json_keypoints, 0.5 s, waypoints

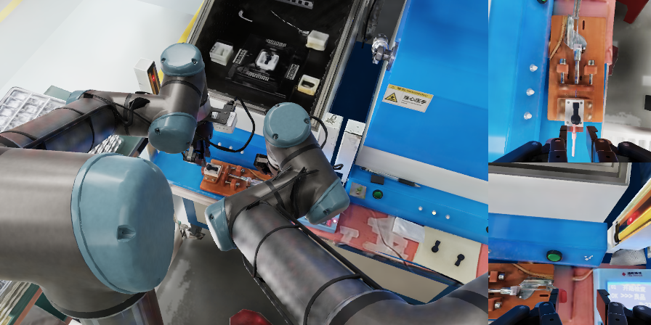R 522 42 90, 26 -1 -97, 7 -100 2, 47. L 514 247 77, 0 -5 -100, -100 -9 0, 25. Camera 15 -50 937, 51 20 -84, 36 -93 0
{"right": {"points": [490.4, 42.4, 205.4, 519.3, 75.0, 88.7, 523.9, 8.4, 90.3]}, "left": {"points": [513.8, 252.6, 196.9, 491.8, 245.0, 77.1, 536.1, 249.0, 76.9]}}

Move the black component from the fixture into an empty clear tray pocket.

{"right": {"points": [477.8, 42.2, 236.6, 506.4, 75.7, 120.1, 511.3, 9.2, 121.3]}, "left": {"points": [513.3, 228.7, 170.3, 491.3, 226.8, 50.2, 535.7, 230.9, 50.3]}}
